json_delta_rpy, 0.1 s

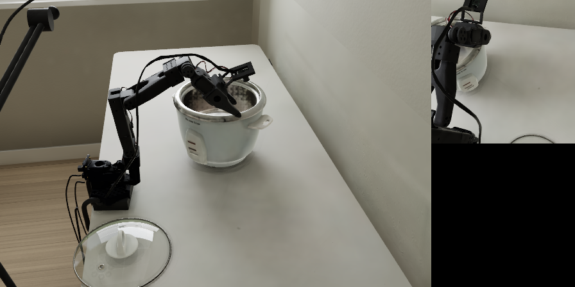R 266 45 204, 67 7 -74, 12 -99 1, 45. Camera 206 -766 661, 2 83 -56, 100 -2 0

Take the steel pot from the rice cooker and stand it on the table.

{"arm": {"position": {"x": -0.6, "y": 3.3, "z": -0.1}, "rotation": {"roll": 0.0, "pitch": 0.0, "yaw": 0.7}, "grip": 0.40}}
